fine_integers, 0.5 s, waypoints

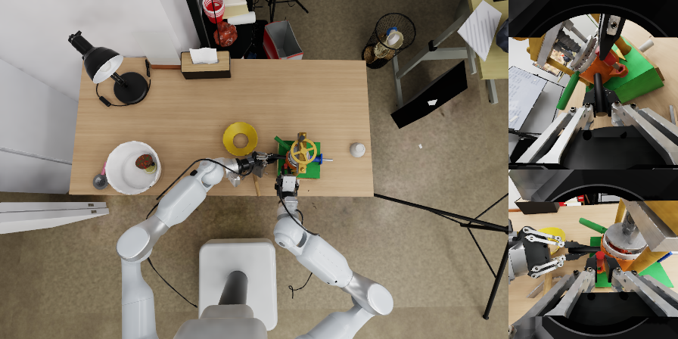R 614 -241 122, 84 -5 -54, -6 -100 0, 15. L 660 -212 89, 26 -91 -32, -71 4 -70, 16. Camera 474 -110 1127, 13 0 -99, -2 -100 0
61390,-24117,12197,27359,-914,14852,1543,66034,-21224,8932,11467,-20599,16478,1586

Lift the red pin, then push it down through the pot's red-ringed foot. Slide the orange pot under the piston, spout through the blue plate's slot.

61390,-24117,11197,27361,-920,14840,0,66063,-21207,8967,11472,-20734,16357,0
